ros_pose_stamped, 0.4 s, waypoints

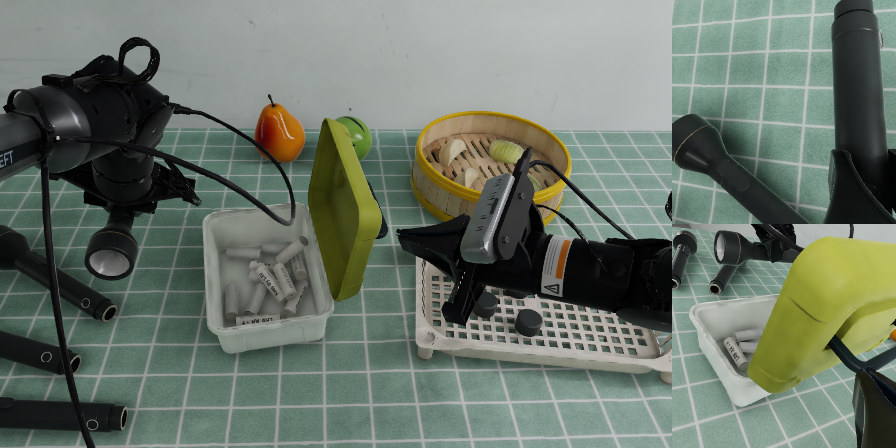R 423 -60 130, 51 82 -26, 86 -45 26, 0. L 521 257 98, 45 30 -84, 9 -95 -29, 21. Camera 12 30 522, 74 -3 -67, -2 -100 2
right_pose: {position: {x: 0.4229, y: -0.0604, z: 0.1300}, orientation: {x: -0.633, y: -0.478, z: -0.568, w: 0.222}}
right_gripper: {position: 0.0000}
left_pose: {position: {x: 0.5214, y: 0.2572, z: 0.0982}, orientation: {x: -0.960, y: -0.009, z: -0.235, w: 0.153}}
left_gripper: {position: 0.0207}

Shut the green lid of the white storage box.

right_pose: {position: {x: 0.4246, y: -0.0586, z: 0.1360}, orientation: {x: -0.620, y: -0.483, z: -0.574, w: 0.230}}
left_pose: {position: {x: 0.5528, y: 0.3062, z: 0.0591}, orientation: {x: -0.910, y: -0.330, z: -0.247, w: 0.046}}
left_gripper: {position: 0.0000}
